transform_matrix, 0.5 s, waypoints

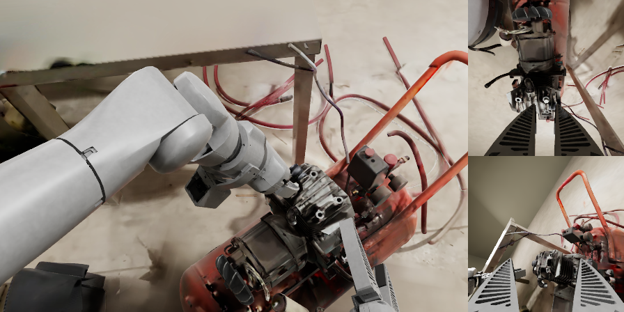R 574 37 728, 91 19 -37, -21 -56 -80, 118. L 679 179 712, 29 -31 -90, 72 70 -1, 35. Camera 363 142 1353, 47 19 -86, 21 -97 -10
right matrix: 0.361 -0.211 0.908 0.574 -0.808 -0.557 0.191 0.037 0.466 -0.803 -0.372 0.728; gripper: 0.118
left matrix: -0.631 0.719 0.292 0.679 0.649 0.695 -0.310 0.179 -0.426 -0.006 -0.905 0.712; gripper: 0.035

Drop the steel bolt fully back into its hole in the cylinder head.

right matrix: 0.361 -0.213 0.908 0.558 -0.805 -0.562 0.189 0.008 0.470 -0.799 -0.375 0.745; gripper: 0.120
left matrix: -0.635 0.711 0.303 0.638 0.646 0.703 -0.296 0.230 -0.423 0.008 -0.906 0.744; gripper: 0.060
